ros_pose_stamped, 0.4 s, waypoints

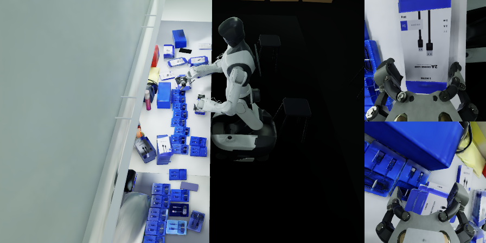R 549 -76 95, 69 4 -73, 45 -81 38, 120. L 305 176 23, 4 -55 -83, -99 8 -10, 119. Camera 324 2261 2208, 5 -66 -75, -100 -7 -1
right_pose: {position: {x: 0.5493, y: -0.0755, z: 0.0945}, orientation: {x: 0.882, y: 0.293, z: 0.357, w: 0.095}}
right_gripper: {position: 0.1202}
left_pose: {position: {x: 0.3050, y: 0.1760, z: 0.0226}, orientation: {x: 0.637, y: -0.714, z: 0.230, w: 0.176}}
left_gripper: {position: 0.1187}

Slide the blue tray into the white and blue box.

right_pose: {position: {x: 0.5533, y: -0.0685, z: 0.0804}, orientation: {x: 0.881, y: 0.305, z: 0.347, w: 0.105}}
left_pose: {position: {x: 0.3059, y: 0.1783, z: 0.0217}, orientation: {x: 0.637, y: -0.715, z: 0.230, w: 0.176}}
left_gripper: {position: 0.1142}
